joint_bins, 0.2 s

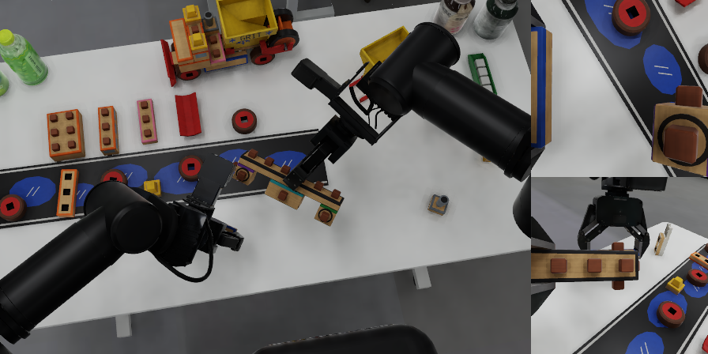R joints -73 -25 87 -62 -74 65 55, 433 -50 167, -38 70 -61, 51 -39 -77, 31. L joints -49 43 -73 -101 102 58 46, 392 112 70, 23 -16 -96, -55 -83 1, 95. Camera 140 51 1113, 30 -5 -95, -16 -99 0

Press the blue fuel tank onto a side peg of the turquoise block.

127 128 128 128 128 128 128 0 130 129 132 113 127 119 134 129
